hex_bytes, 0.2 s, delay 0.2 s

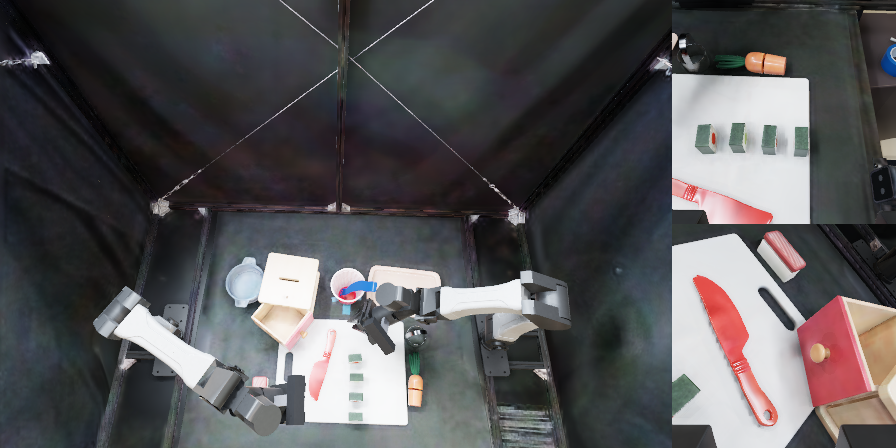R 58 1145 266, -78 57 -26, -58 -50 64, 20. L -74 1061 55, 75 66 1, 1 0 -100, 30. Camera 1246, 1 90 44, 100 -1 0

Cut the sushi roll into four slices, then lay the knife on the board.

7F87F580B8067F7803BAB8008008007FD8067FD978
